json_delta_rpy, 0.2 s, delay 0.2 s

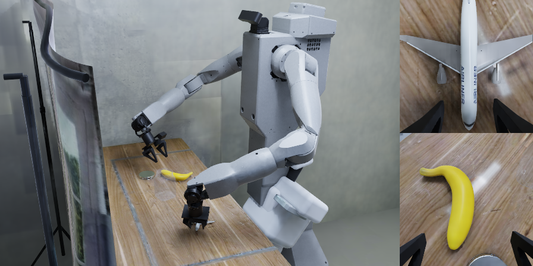R 553 -148 110, -40 51 -76, 77 63 2, 88. L 545 386 23, -16 -29 -94, -86 50 -1, 50. Camera 1013 1698 936, -32 -88 -34, -94 34 0

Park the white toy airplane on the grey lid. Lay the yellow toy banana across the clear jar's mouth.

{"right": {"position": {"x": 0.8, "y": 0.2, "z": 0.5}, "grip": 1.00}, "left": {"position": {"x": -0.5, "y": 0.0, "z": -0.3}}}
